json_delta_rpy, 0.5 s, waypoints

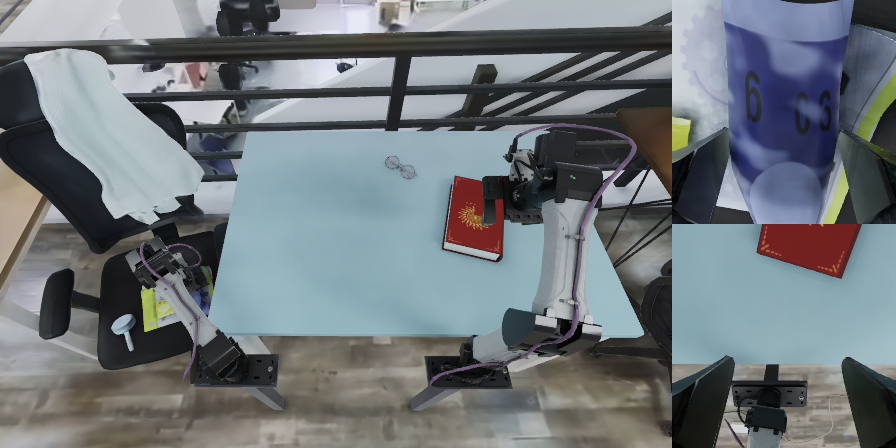R 271 -343 306, 48 0 -88, 1 -100 1, 87. L 339 599 -276, 43 25 -87, 52 -85 0, 87. Camera -181 30 974, 55 1 -84, 1 -100 -1

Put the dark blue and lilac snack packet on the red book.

{"right": {"position": {"x": -0.1, "y": 0.0, "z": 0.0}}, "left": {"position": {"x": -2.4, "y": -2.3, "z": -0.8}, "rotation": {"roll": -0.9, "pitch": 0.5, "yaw": -0.6}, "grip": 0.52}}
